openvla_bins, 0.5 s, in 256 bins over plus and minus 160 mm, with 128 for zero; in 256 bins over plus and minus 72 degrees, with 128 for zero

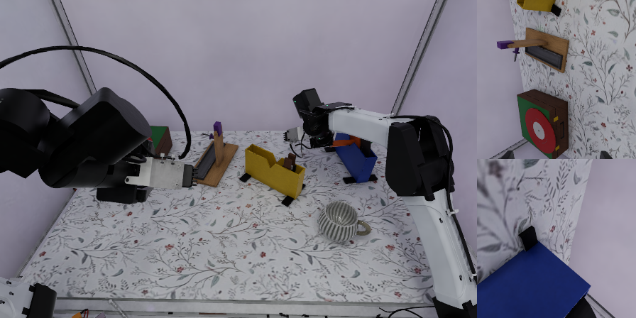R 286 -83 898, 44 4 90, -10 -99 9, 14. L -163 23 493, 23 9 97, -9 99 -7, 54. Camera 654, -2 -76 -65

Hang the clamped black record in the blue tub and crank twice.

128 130 129 127 128 128 0 128 128 128 128 128 128 147
